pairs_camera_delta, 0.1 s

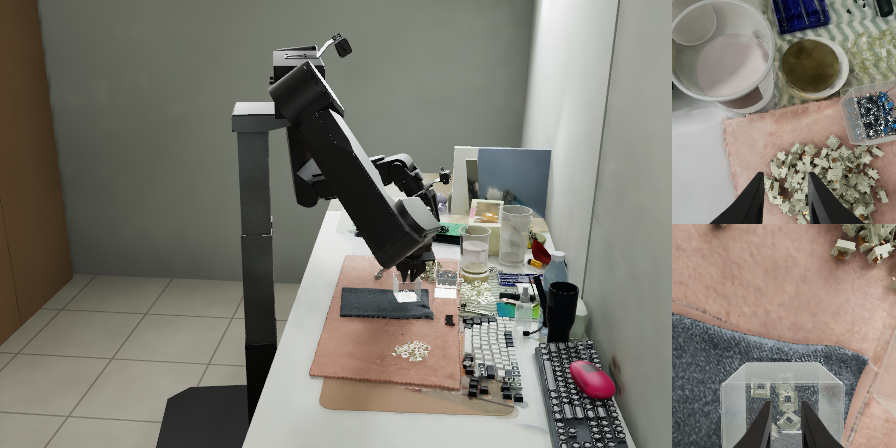R 175 133 1818, -5 76 65, 99 -7 15, 16. L 263 -9 1980, 54 83 10, -34 32 -88, 24. Base. Camera 810, 0 -94 -34

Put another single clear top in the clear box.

R: position x=-1 y=+2 z=+1 rotation rx=-0.7 ry=-0.1 rz=+0.4 grip=+1 | L: position x=+0 y=+0 z=+0 grip=+1 | base forward=+0 left=+0 turn_left=+0.0
